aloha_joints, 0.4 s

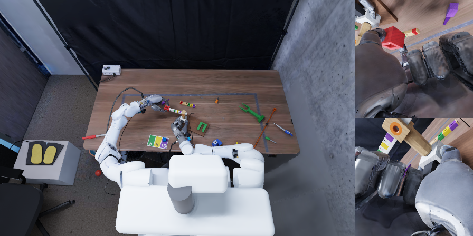R joints -19 -25 -97 -91 -140 -2 54, 533 26 38, 89 -45 0, -45 -89 -2, 38, tips -54 -141 240, -51 -190 240, -25 -147 137, -3 -149 133, 15 -155 126. L joints 28 46 36 -70 12 -35 -23, 579 142 114, -13 -48 -87, 97 -25 0, 25, tips -71 150 226, -72 185 227, -35 153 129, -16 156 127, 5 164 120. Camera -160 41 1321, 48 2 -88, -1 -100 -2
[0.488, 0.809, 0.620, -1.226, 0.218, -0.619, -0.405, 0.27, -0.071, 0.150, 0.226, -0.072, 0.185, 0.227, -0.035, 0.153, 0.129, -0.016, 0.156, 0.127, 0.005, 0.164, 0.120, -0.331, -0.432, -1.687, -1.586, -2.449, -0.043, 0.938, 0.40, -0.054, -0.141, 0.240, -0.051, -0.190, 0.240, -0.025, -0.147, 0.137, -0.003, -0.149, 0.133, 0.015, -0.155, 0.126]

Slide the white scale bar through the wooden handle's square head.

[0.523, 0.816, 0.611, -1.315, 0.236, -0.550, -0.392, 0.00, -0.071, 0.150, 0.226, -0.072, 0.185, 0.227, -0.035, 0.153, 0.129, -0.016, 0.156, 0.127, 0.005, 0.164, 0.120, -0.332, -0.432, -1.687, -1.585, -2.443, -0.041, 0.933, 0.00, -0.054, -0.141, 0.240, -0.051, -0.190, 0.240, -0.025, -0.147, 0.137, -0.003, -0.149, 0.133, 0.015, -0.155, 0.126]
